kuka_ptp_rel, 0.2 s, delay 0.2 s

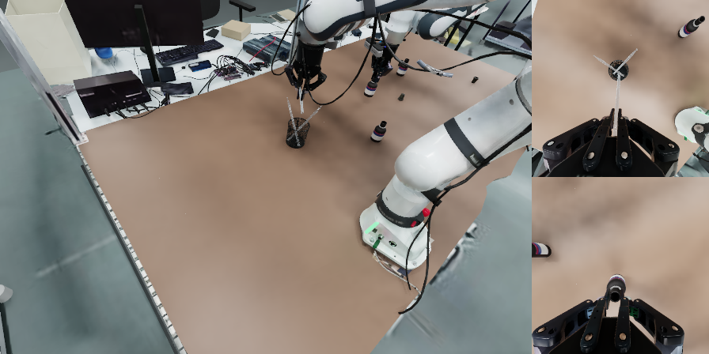R joints 28 34 20 -95 -14 125 -14, 485 -50 142, 0 -1 -100, 92 -39 1, 23. L joints -4 -22 6 -141 3 119 63, 425 553 289, 0 0 -100, -89 -46 0, 9. Camera -57 1143 755, 46 -46 -76, -63 -77 8

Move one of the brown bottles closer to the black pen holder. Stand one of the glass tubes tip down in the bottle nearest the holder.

R: PTP_REL {A1 0.63, A2 0.72, A3 -0.48, A4 -0.08, A5 -0.22, A6 0.74, A7 2.10}
R: GRIP(0.0)
L: PTP_REL {A1 -0.02, A2 -0.31, A3 -0.03, A4 0.44, A5 0.00, A6 -0.75, A7 -0.03}
L: GRIP(0.0)
